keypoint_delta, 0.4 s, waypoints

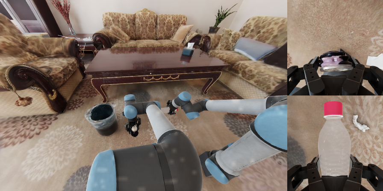R 251 701 564, -19 93 31, 15 34 -93, 54. L -65 710 357, 9 92 -38, 78 17 60, 63. Camera 970, 1 67 74, 100 -2 0

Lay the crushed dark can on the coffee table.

R534385578460466508473458606 L528390615448507538548522557
